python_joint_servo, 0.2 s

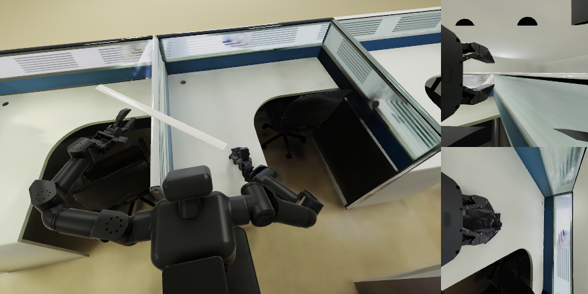R joints 16 -54 14 -121 -59 17 -32, 478 -295 40, 83 5 -55, 6 -100 0, 49. L joints -95 72 -105 -86 -4 -16 13, 658 290 340, 86 -50 0, 0 0 -100, 65. Camera -225 -68 1200, 56 -9 -83, -17 -99 -1
right.servo_j([0.273, -0.945, 0.252, -2.110, -1.023, 0.302, -0.552])
right.gripper.move(0.049)
left.servo_j([-1.665, 1.263, -1.828, -1.503, -0.072, -0.282, 0.225])
left.gripper.move(0.065)

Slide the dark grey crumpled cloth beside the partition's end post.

right.servo_j([0.271, -0.932, 0.260, -2.098, -1.011, 0.295, -0.554])
right.gripper.move(0.020)
left.gripper.move(0.066)
